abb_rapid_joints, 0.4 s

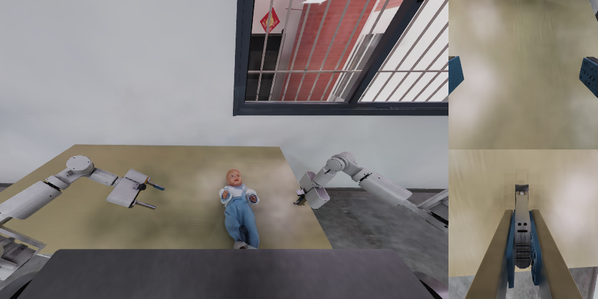R joints -42 43 39 -85 66 90 -57, 419 -428 46, 1 8 -100, 100 -8 0, 8. L joints -111 -44 117 -95 -97 77 74, 397 346 142, -3 -76 -65, -100 4 0, 94. Torso joints 227. Base. Camera 56 -1 739, 77 1 -64, 0 -100 -1
T_ROB_R: MoveAbsJ [-42.1,43.3,39.0,-84.7,66.2,89.9,-57.5], vmax, fine, tool0;
T_ROB_R: g_MoveTo 8.2;
T_ROB_L: MoveAbsJ [-111.5,-44.1,117.4,-94.7,-96.8,77.5,73.6], vmax, fine, tool0;
T_ROB_L: g_MoveTo 94.0;
Set_torso [227.1];
Set_base [0.0,0.0,0.0];

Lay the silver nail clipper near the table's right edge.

T_ROB_R: MoveAbsJ [-42.7,43.6,38.9,-84.0,65.7,89.0,-57.9], vmax, fine, tool0;
T_ROB_R: g_MoveTo 0.0;
Set_base [-0.3,-0.1,0.0];
